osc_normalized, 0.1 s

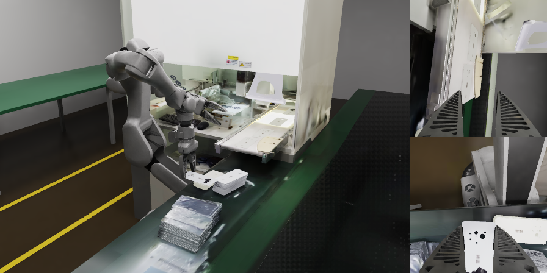R 327 -159 95, 5 0 -100, 23 97 1, 68. L 361 248 258, 92 -3 -38, 38 2 92, 75. Camera 962 -1666 876, -32 88 -34, 94 34 0

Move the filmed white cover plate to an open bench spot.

[-0.003, -0.055, -0.126, 0.007, 0.008, -0.032, -0.05, 0.000, 0.000, 0.000, 0.000, 0.000, 0.000, 0.44]
